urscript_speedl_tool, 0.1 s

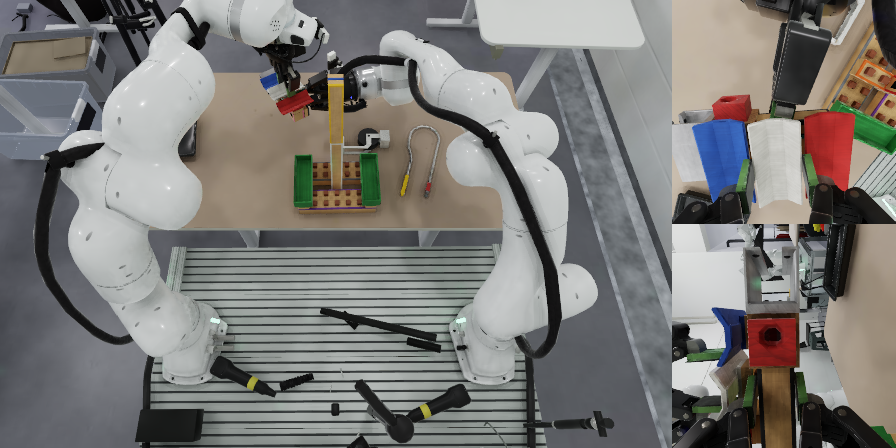R -112 855 772, -97 -2 -25, -2 100 1, 32. L -137 799 761, 0 100 0, 51 0 -86, 43. Camera 1043, -1 91 41, 100 1 0

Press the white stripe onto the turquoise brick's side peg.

speedl(in_tool([0.000, 0.000, 0.000, 0.00, 0.00, 0.00]), a=5) # right
rq_move(253) # right
speedl(in_tool([0.000, 0.000, 0.000, 0.00, 0.00, 0.00]), a=5) # left
rq_move(229) # left
